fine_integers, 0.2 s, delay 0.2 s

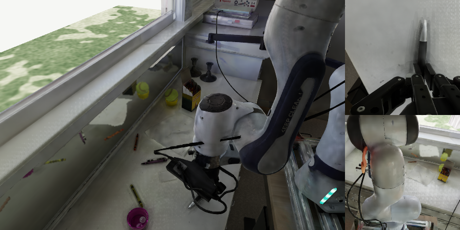R 361 100 15, 0 0 -100, 85 -53 0, 12. Camera 378 511 645, 15 -77 -63, -98 -19 0
36092,10007,1455,-27451,-15205,-17,1247

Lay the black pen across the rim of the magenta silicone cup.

37455,10832,6468,-26143,-17371,5,0
